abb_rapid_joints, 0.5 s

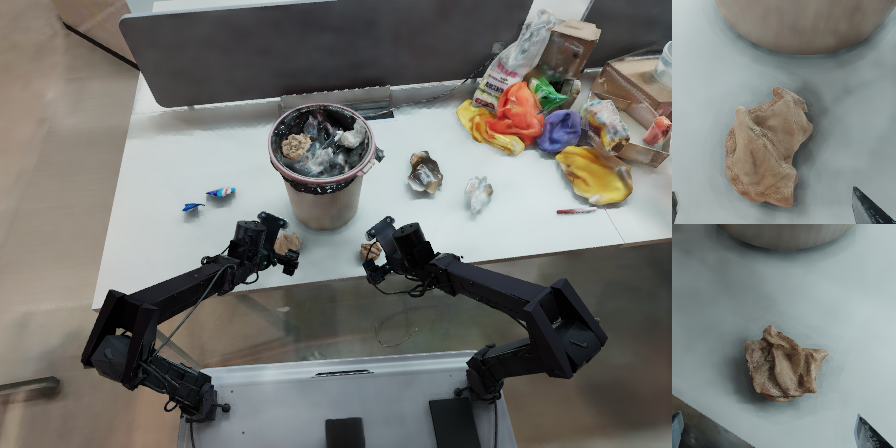R joints 30 77 36 -4 0 -1, 306 -119 71, 57 35 -74, 53 -85 0, 82. L joints -27 85 41 -3 -1 1, 341 141 71, 61 -29 -74, -43 -90 0, 84. Camera -158 13 957, 54 -2 -84, -7 -100 -1
T_ROB_R: MoveAbsJ [30.3,77.3,36.3,-4.4,0.1,-0.9], vmax, fine, tool0;
T_ROB_R: g_MoveTo 82.1;
T_ROB_L: MoveAbsJ [-27.2,85.0,41.4,-2.5,-1.4,0.8], vmax, fine, tool0;
T_ROB_L: g_MoveTo 84.1;

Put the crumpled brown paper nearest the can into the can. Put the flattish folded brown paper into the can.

T_ROB_R: MoveAbsJ [28.7,93.0,38.2,9.5,-0.9,-1.8], vmax, fine, tool0;
T_ROB_R: g_MoveTo 83.1;
T_ROB_L: MoveAbsJ [-26.8,99.6,43.8,9.7,-1.0,1.0], vmax, fine, tool0;
T_ROB_L: g_MoveTo 85.0;
